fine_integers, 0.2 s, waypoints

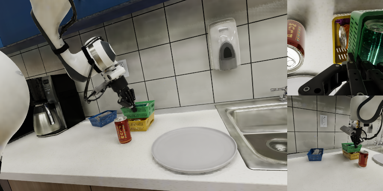R 588 24 110, 19 -26 -95, 98 -5 21, 7. Camera -39 -269 287, 92 34 -17, 31 -93 -20
58763,2445,11037,20696,19125,-496,665

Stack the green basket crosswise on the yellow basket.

58677,2477,11110,20695,19151,-543,216
